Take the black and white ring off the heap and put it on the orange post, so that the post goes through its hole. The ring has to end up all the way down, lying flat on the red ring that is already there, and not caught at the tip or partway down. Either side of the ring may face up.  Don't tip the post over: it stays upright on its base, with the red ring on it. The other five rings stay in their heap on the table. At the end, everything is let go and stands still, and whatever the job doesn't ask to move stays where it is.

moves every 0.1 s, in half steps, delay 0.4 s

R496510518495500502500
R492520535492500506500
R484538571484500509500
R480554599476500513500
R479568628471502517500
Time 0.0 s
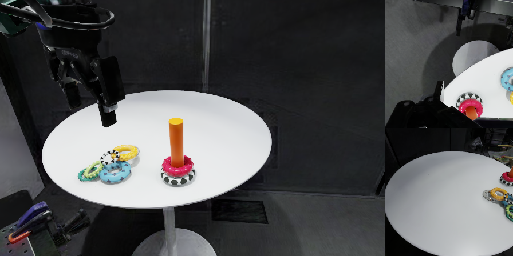C529 R460544336499600505419496559088e356462278

R483576647466502518500
R485582658464502519500
R488586663463502521500
R490590664462504523500
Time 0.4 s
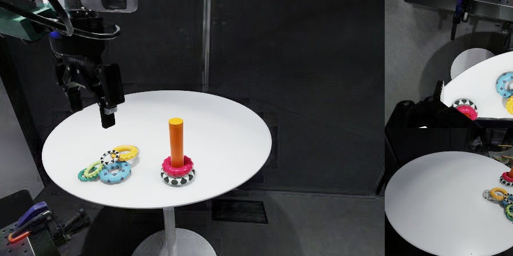C529 R455551346494600495419498558088e364459284

R488590663460504522500
R485592660460504524500
R481592658459504526500
R480594656459504526500
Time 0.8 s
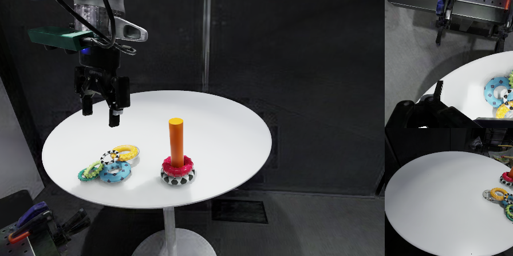C529 R450563367486597478418501557088e381453304

R478596653459506526500
R480594637462506523500
R482590619466506520500
R487572585473504516500
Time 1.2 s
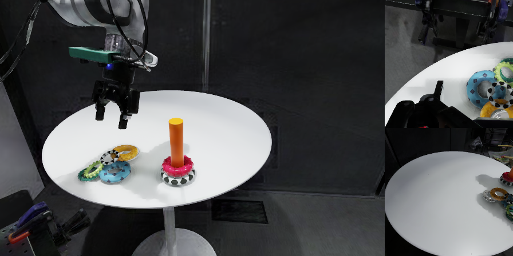C529 R446577388477589461417503556088e399458330

R493556557479504512500
R498526535487506508500
R500504523492506504500
R501488515495506502500
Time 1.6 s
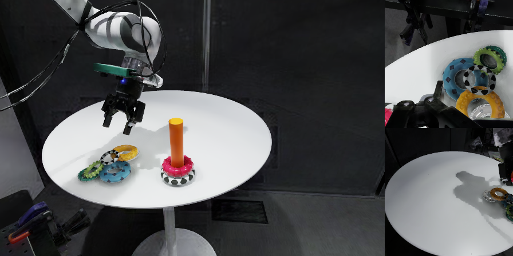C529 R441592405469579447417504555088e412472352

R498482512497506501500
R497482509497506501500
R495484507497506501500
R496488505
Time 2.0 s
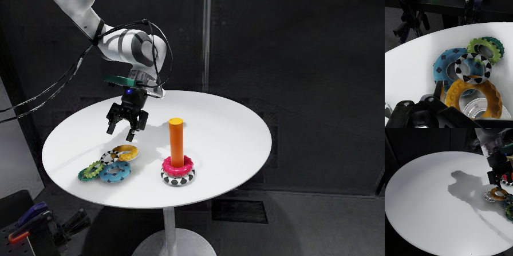C529 R442597408467575443417505555088e415480359

R499494504
hold
hold
hold
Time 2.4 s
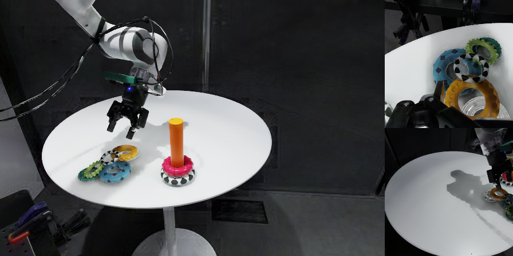C529 R441595409466575443418505556088e416480360

hold
hold
hold
hold
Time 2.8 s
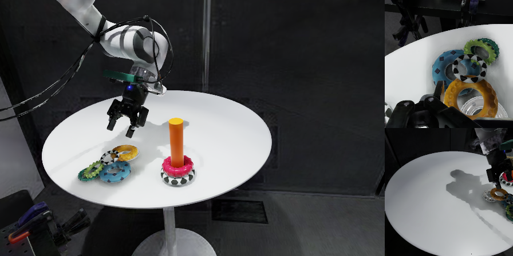C529 R441595409465574443418505557088e416480360

hold
hold
hold
R494510487
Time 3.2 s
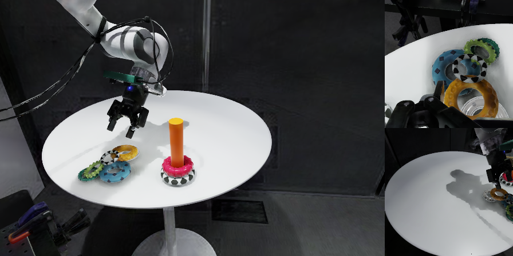C529 R441595409465574443418505557088e416481360

R487522476
R478540459500500500494
R472558446502500501494
R471568443504500499493
R471568443
R476554453507498498495
R481540464507498498500
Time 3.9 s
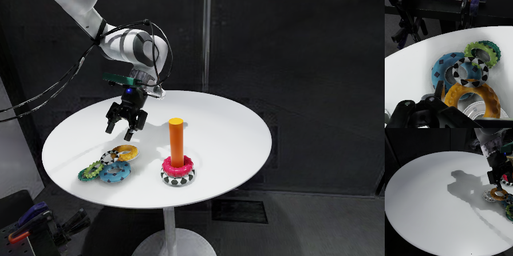C529 R439599406464573442418505557082e416481360

R489522477507498498500
R495510485508498496500
R497504490508498496500
R498500493508498496500
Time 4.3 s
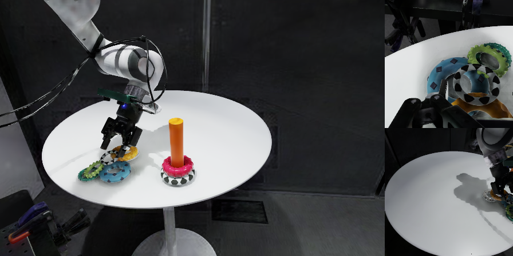C529 R436608399463572441418505558077e416481360

R498500493507498498500
R498500493507498498500
R497498490505498498500
R497498490
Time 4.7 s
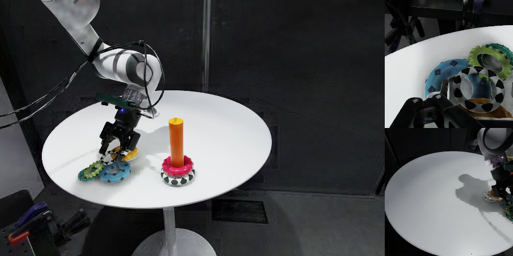C529 R435609398463572442418505558077e416480359

R498498493
hold
hold
R504502501
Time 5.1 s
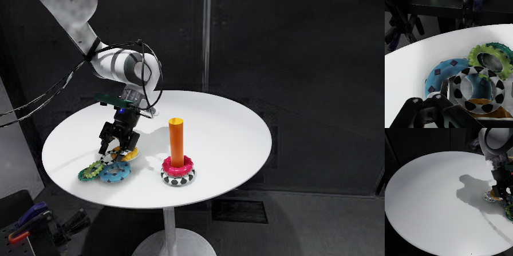C529 R435609398464574443418505558077e416479358

R503504503
R503504503
R503502503
R503502503
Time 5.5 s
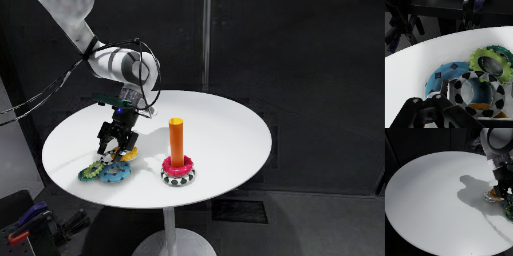C529 R435609397465575444418505557077e415478357

R503502503
R503502503
R503502503500500500464
R503502503500500500464
R503502503500500500467
R503502503500500500476
R501504503500500500481
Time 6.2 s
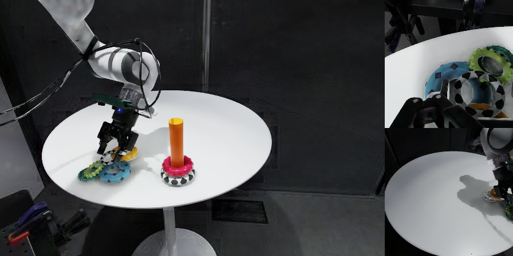C529 R435609397465575444418504557074e415478357

R501504503499500502481
R500504500499500502481
hold
hold
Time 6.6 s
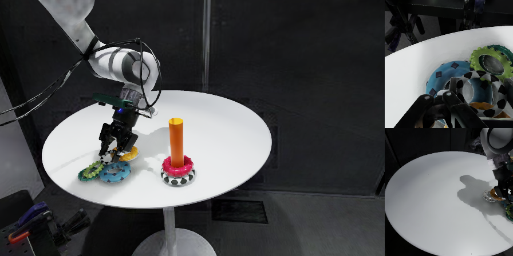C529 R435609397465575444418504557060e415478358

hold
hold
R499484497497498501490
R501466498
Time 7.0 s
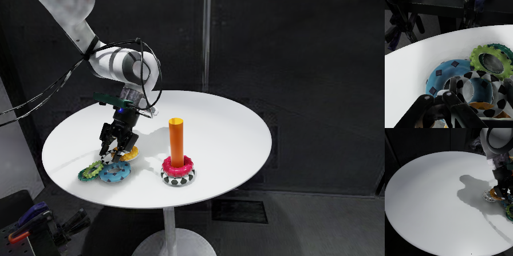C529 R435609398465575444418504557060e415478358

R503428497496490501490
R505390498493482502490
R512344496491468501490
R520310492489456500490
R536296487487450500490
R550294485487446500490
R585316481485446499490
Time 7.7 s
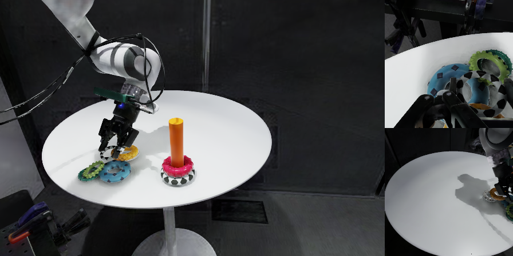C529 R436600398465572440415502552060e413476357

R614338478485448499490
R646386475485448499490
R668424474485450501490
R681462474482450502490
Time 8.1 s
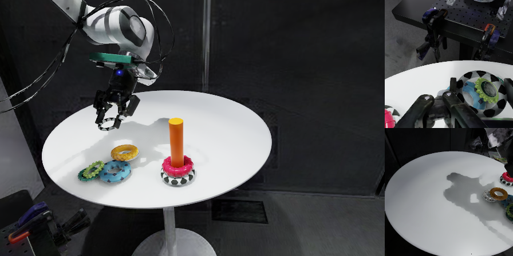C529 R442573398480568429404502529060e409472354

R687486474482452502490
R667514482484460503490
R647536492489466500490
R608540500494476498490
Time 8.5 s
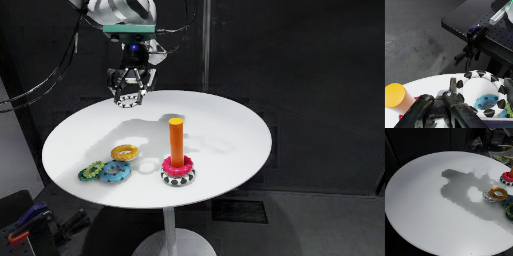C529 R464560394499564423400502503060e410472353

R579536504497484497490
R548516508499490496490
R530496511502492494490
R521484512504494495490
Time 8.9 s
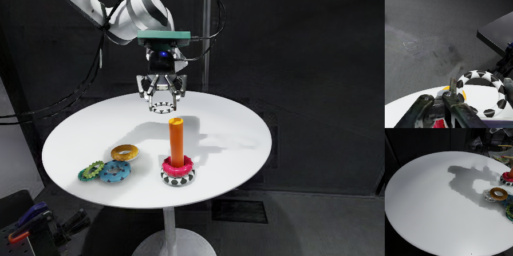C529 R486566390510558419401499486060e416478357

R518478508504494495490
R518480508504494495490
R515482505502496494490
R511484504502496494490
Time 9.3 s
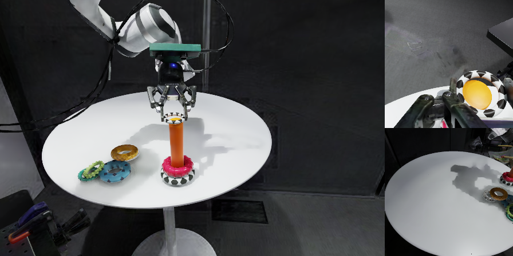C529 R489570391512557418401498484060e419481359

R508488503
R502492501
R498494499
R497498497
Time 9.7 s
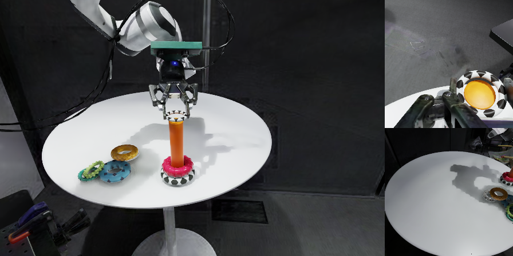C529 R491568391514557419401499483060e419481359

R498500495
R498502495
R496502494
R496502494
